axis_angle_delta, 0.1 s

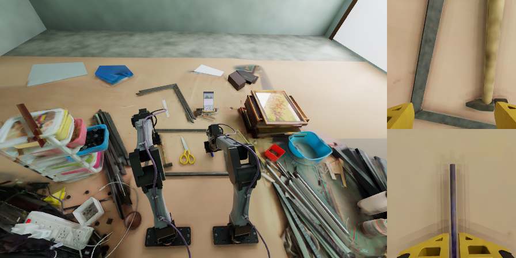R 460 -82 21, 40 6 -91, 13 -99 0, 3. L 408 263 127, 10 4 -99, 25 -97 -1, 58. Camera -81 62 850, 65 -4 -76, -3 -100 3

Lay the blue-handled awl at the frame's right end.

right position: 0.0 0.0 -0.5; rotation: -0.45 -0.81 -0.37 0.3; gripper: 0.0
left position: 0.0 0.0 0.0; gripper: 5.8
